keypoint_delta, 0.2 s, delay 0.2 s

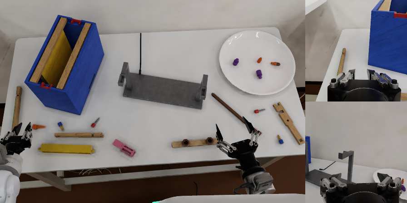R 249 889 323, -23 19 96, 96 -9 25, 90. L -451 981 344, -7 57 82, 100 2 8, 31. Camera 1081, 0 91 40, 100 0 0

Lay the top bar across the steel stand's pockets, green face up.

L454512526497518486506519486
